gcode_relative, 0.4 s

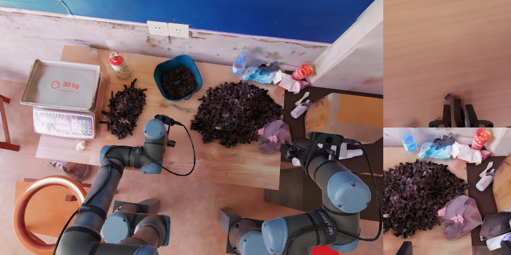R 372 -329 425, 49 -1 -87, -1 -100 0, 87. L 371 161 60, 0 0 -100, -17 -99 0, 18. Camera 210 3 1254, 21 3 -98, 13 -99 0

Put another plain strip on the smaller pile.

T1 G91 G1 X0.0 Y0.0 Z0.0 A0.0 B0.0 C0.0 S87.5
T2 G91 G1 X0.5 Y-1.0 Z-17.8 A0.0 B0.0 C0.0 S17.7
